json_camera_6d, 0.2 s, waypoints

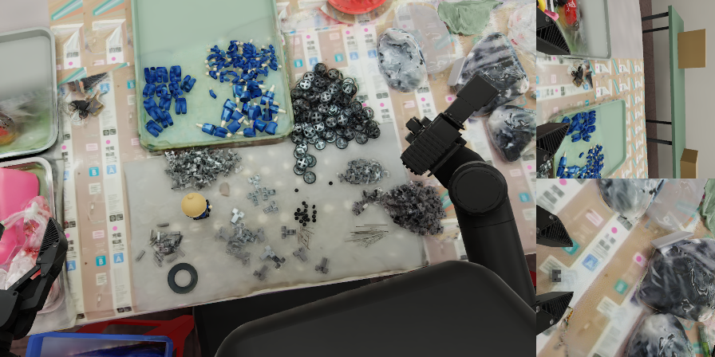R 343 -87 856, 34 -17 93, 73 66 -15, 52. L -347 63 585, -3 -82 57, 100 -3 0, 78. Camera 853, 0 -22 -97
{"right": {"position": [0.343, -0.087, 0.856], "rotation": [0.592, -0.728, -0.346, 0.733, 0.665, -0.146], "gripper": 0.052}, "left": {"position": [-0.347, 0.063, 0.585], "rotation": [-0.013, -0.568, -0.823, 1.000, -0.030, 0.004], "gripper": 0.078}}

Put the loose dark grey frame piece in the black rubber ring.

{"right": {"position": [0.344, -0.086, 0.857], "rotation": [0.590, -0.730, -0.345, 0.733, 0.663, -0.149], "gripper": 0.052}, "left": {"position": [-0.345, 0.063, 0.585], "rotation": [-0.011, -0.561, -0.828, 0.999, -0.032, 0.008], "gripper": 0.077}}
